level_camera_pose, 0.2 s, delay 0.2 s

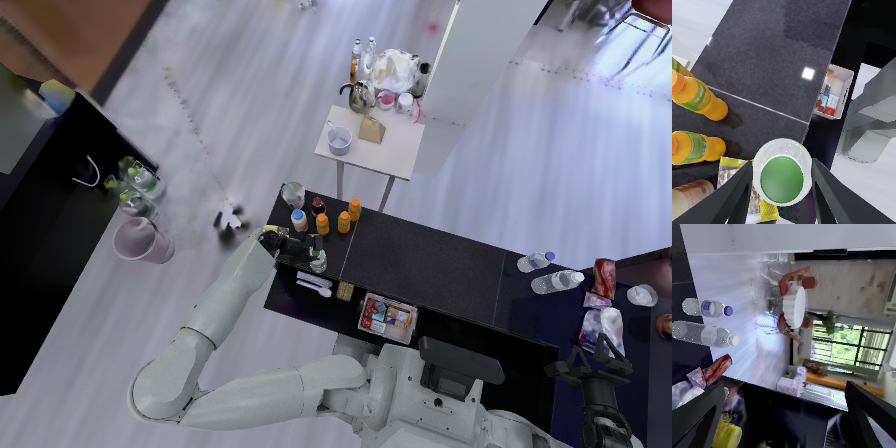R 603 856 -26, 28 35 89, 11 -94 33, 89. L -69 1106 257, 64 77 4, 5 1 -100, 43. Camera 1340, 0 95 31, 100 0 0
R651714244528535589511406533089 L483776314564577504505501400043

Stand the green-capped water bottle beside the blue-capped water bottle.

L483776314564577504505501400000
